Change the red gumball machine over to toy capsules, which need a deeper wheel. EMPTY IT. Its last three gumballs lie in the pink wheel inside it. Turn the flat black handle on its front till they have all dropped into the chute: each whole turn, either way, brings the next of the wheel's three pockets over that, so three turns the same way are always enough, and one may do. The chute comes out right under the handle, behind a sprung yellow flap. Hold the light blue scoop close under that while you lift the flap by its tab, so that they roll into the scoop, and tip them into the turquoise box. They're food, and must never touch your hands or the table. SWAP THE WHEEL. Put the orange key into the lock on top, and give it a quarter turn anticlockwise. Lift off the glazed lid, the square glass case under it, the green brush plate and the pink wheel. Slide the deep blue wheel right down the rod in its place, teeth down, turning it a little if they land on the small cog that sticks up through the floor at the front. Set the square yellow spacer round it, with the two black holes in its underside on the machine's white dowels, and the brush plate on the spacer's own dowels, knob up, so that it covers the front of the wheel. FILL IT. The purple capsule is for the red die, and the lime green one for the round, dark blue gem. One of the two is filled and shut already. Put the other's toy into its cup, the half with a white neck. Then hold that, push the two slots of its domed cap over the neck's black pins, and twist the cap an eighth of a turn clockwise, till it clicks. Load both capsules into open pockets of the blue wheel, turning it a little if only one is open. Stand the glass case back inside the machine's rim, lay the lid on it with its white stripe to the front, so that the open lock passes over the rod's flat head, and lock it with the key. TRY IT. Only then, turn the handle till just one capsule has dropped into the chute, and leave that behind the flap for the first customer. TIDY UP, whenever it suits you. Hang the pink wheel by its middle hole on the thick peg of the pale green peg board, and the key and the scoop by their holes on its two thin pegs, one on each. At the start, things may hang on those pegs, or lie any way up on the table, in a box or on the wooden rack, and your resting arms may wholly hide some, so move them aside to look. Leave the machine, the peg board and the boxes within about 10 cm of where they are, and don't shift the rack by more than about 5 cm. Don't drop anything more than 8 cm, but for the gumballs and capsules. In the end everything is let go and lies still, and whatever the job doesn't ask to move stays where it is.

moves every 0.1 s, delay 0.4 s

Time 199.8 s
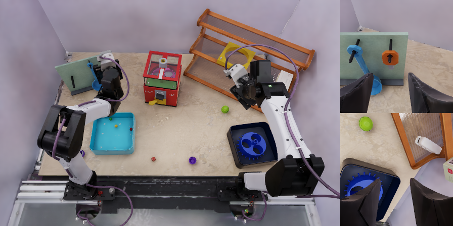C562 R582690371504582557573459554044 L433696413461510592592503539052

L494497512504501499500
L492497511503500500500
L492496512503500500500
L493495511504500500500
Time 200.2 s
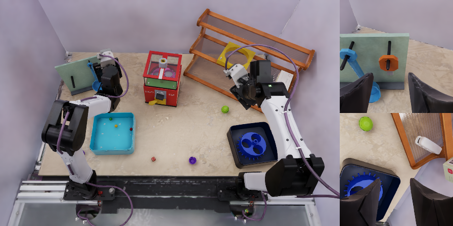C562 R582690371504582557573459554044 L431698417461511592592503539052

L494494508504500500500
L494494505503500500500
L495493504
L495492503503500500500
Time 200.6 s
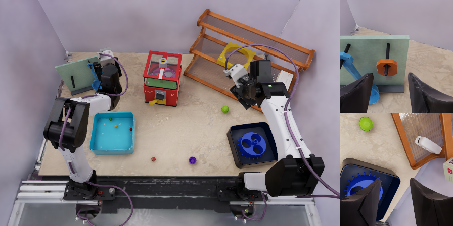C562 R582690371504582557573459554044 L430699419461511592592503539052

L495492503503500500500
L495493503
L495493502
L497494502
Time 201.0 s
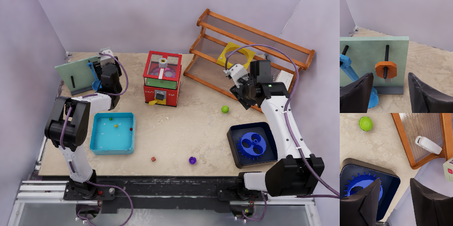C562 R582690371504582557573459554044 L430699420461510592592502538052

L499496501
L501497501
hold
hold
hold
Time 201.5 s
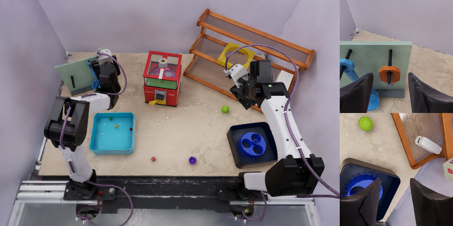C562 R582690371504582557573459554044 L428698421461509592592501539052

hold
hold
L500501499500500500460
L500501499500500500460
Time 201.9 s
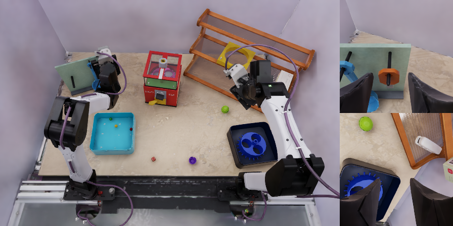C562 R582690371504582557573459554044 L428697421461508592592501539052

L500501499500500500460
L500501499500500500474
L500501499500500500474
L500501499500500500474
L501500493
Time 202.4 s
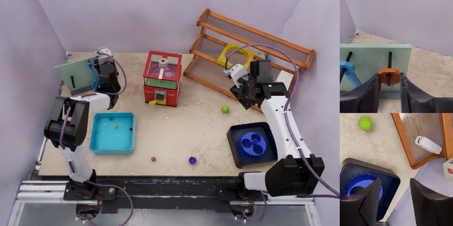C562 R582690371504582557573459554044 L428697421461508592592501539027

L502499487500498500490
L507499480499499500490
L510497473499500500490
L508500472496498501490
L506502476494496502490
L521490481494497502490
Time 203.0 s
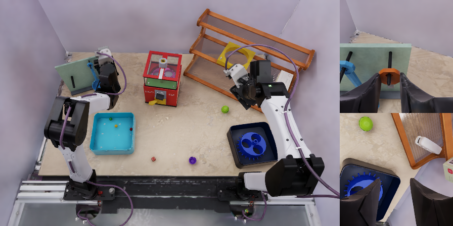C562 R582690371504582557573459554045 L429697421461507592592501539027

L538479483494499502490
L557463488497505501490
L567448495501508500490
L568446499502511499490
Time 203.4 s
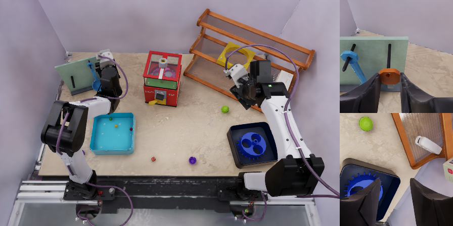C562 R582690371504582557573459554045 L431696415461508592592502539027

L568453501501513500490
L570461502500517501490
L574468504500520502490
L579478502499525503490
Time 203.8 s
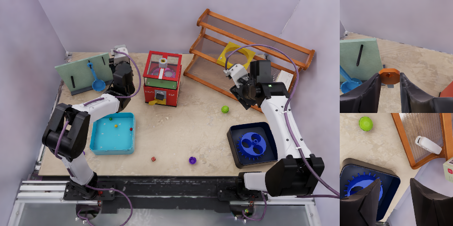C562 R582690371504582557573459554045 L450685414469508595595503531027

L584485500499529504490
L573492493500526503490
L560492489503522501490
L537508490501514501490
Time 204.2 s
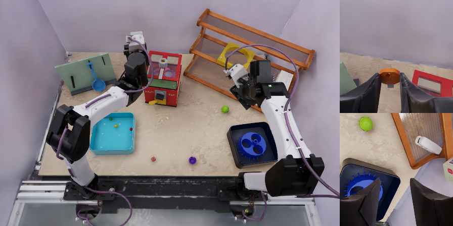C562 R582690371504582557573459554045 L472667416485501599599497515027

L521520494500508502490
L511527498498504502490
L507533498496502504490
L507528498496502503490
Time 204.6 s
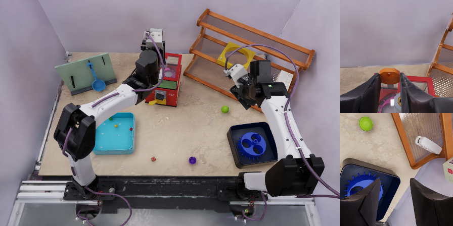C562 R582690371504582557573459554045 L492662415509498600600498491027

L506520497497502503490
L505514497498502502490
L505513497498502502490
L505514497498502502490
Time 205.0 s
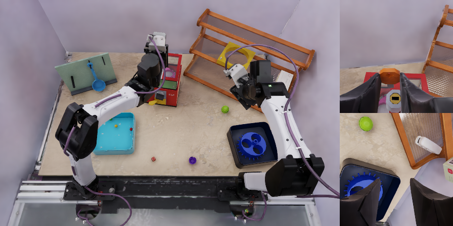C562 R582690371504582557573459554045 L494666414512498599599499488027

L505514497498501502490
L504513497498501502490
L504508498
L503504499
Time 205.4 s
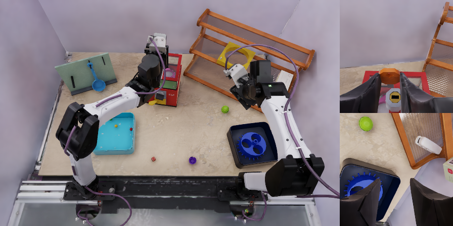C562 R582690371504582557573459554045 L494666414513498599599499487027

hold
hold
hold
hold
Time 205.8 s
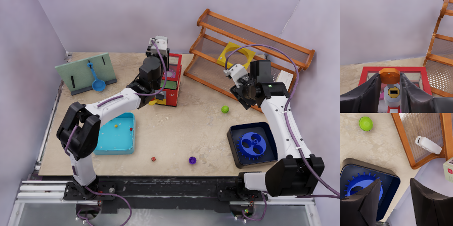C562 R582690371504582557573459554045 L495670414514500599599500486027

hold
L500502499
L501504499
L501507499
L501509498
L500510498
L500510498
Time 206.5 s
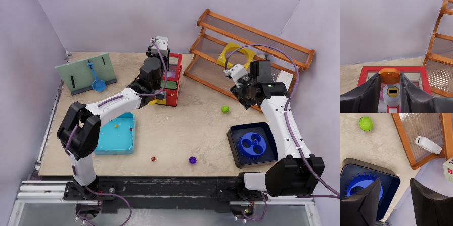C562 R582690371504582557573459554045 L495670414514500599599500486027

L500506499
L499503500
hold
L498500500
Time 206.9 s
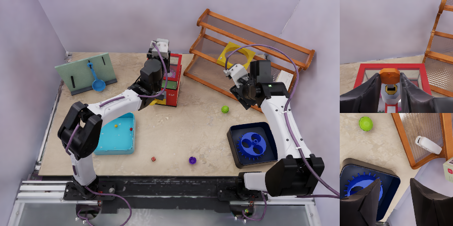C562 R582690371504582557573459554045 L496672413514500599599501486027

L498501500
L498501500
L498501500
L498501500
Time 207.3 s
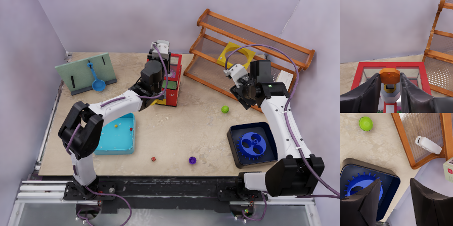C562 R582690371504582557573459554045 L497673413515500599599500485027

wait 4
L499503500501500501490
L499506500
L500507500
L500509500
L501511500
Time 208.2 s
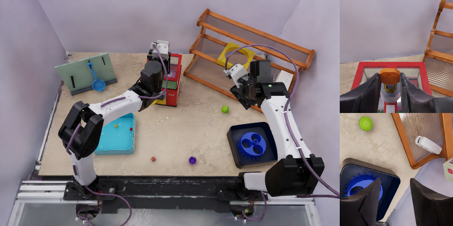C562 R582690371504582557573459554045 L496674413514500599599501486027

L501512500
L501511500
L501510500
L500505500
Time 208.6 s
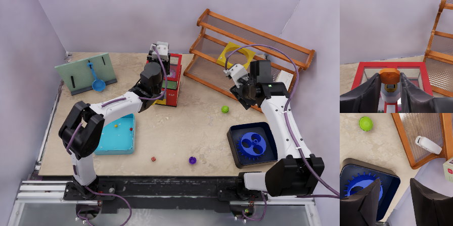C562 R582690371504582557573459554045 L496674413514498599599500486027

hold
hold
hold
L500501500500500500519
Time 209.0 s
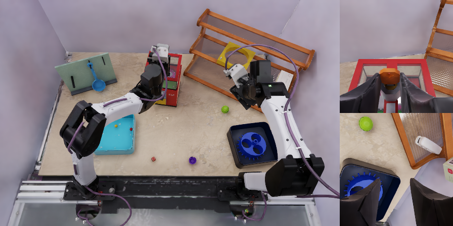C562 R582690371504582557573459554045 L496677413514499599599501486027

L500501500500500500519
L500501500500500500518
hold
hold
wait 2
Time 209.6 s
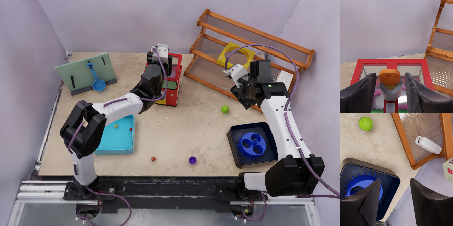C562 R582690371504582557573459554045 L496677413514499599599501486044

R493490508506507504500 L498498492501499500500
R486481515511513508500 L496497485501498499500
R464470526520517513500 L485500471500500500500
R446459537529518516500 L473494461499503499500
R432455543535519519500 L450485457499502498500
R428453545537520522500 L436481459497501497500
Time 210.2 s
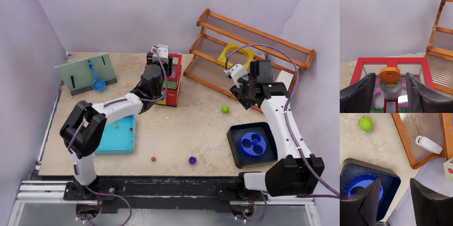C562 R581690371504582557575459553045 L496679412514500599599502486045

R429455545538522524500 L429492463493500498500
R430461545537522525500 L424505466488498499500
R430465544536522525500 L427517463483499500500
R430467542536522526500 L430523460479499501500
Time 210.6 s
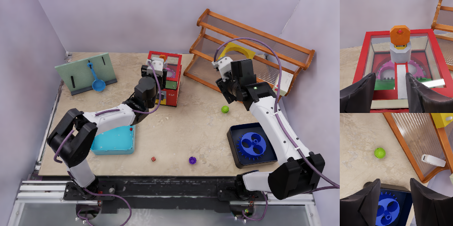C562 R560682379500567574584460536045 L486683398516505599599505484045

R431469540535522526500 L432526458476499500500
R431467539536522527500 L432529457474499500500
R432468537534520527500 L433529459473497500500
R432467534534519527500 L435528461472495499500
